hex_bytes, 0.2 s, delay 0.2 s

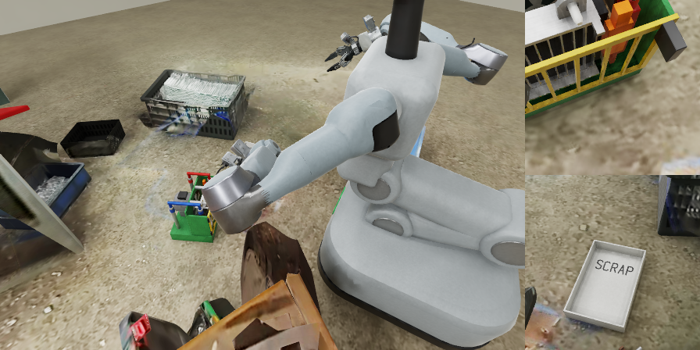R 281 548 1225, -81 58 6, 7 -1 100, 101. L -145 813 790, -52 76 40, 48 -13 87, 101. Camera 1090, 0 71 70, 100 0 0

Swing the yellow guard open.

80080080080080080000081675382188580E814000
